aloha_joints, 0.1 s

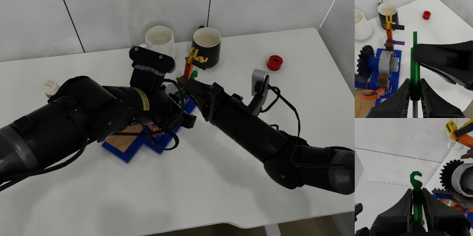R joints 36 89 -35 -1 -44 77, 346 -41 244, 78 62 -9, 7 -23 -97, 13. L joints -46 90 -72 2 34 -13, 314 -4 239, 46 -49 -74, -59 -79 15, 14. Camera 24 15 687, 50 -4 -86, -8 -100 0
[-0.802, 1.571, -1.260, 0.029, 0.585, -0.219, 0.14, 0.627, 1.545, -0.610, -0.019, -0.769, 1.336, 0.13]

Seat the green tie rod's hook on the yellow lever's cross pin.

[-0.804, 1.571, -1.264, 0.039, 0.596, -0.224, 0.00, 0.627, 1.545, -0.610, -0.019, -0.769, 1.336, 0.28]
